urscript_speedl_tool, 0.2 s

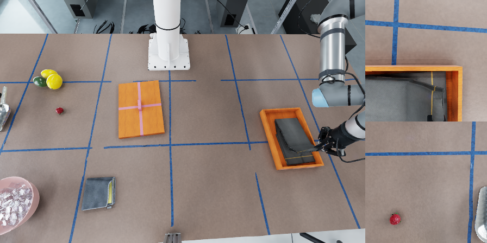R -736 606 371, 12 99 6, -99 12 -3, 88. L 633 702 208, 1 99 -11, 8 -11 -99, 12. Camera 825, 4 91 42, 100 -4 0

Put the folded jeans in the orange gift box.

speedl(in_tool([0.000, 0.000, 0.000, 0.00, 0.00, 0.00]), a=5) # right
rq_move(0) # right
speedl(in_tool([0.000, 0.031, 0.123, 0.17, 0.01, 0.00]), a=5) # left
rq_move(255) # left
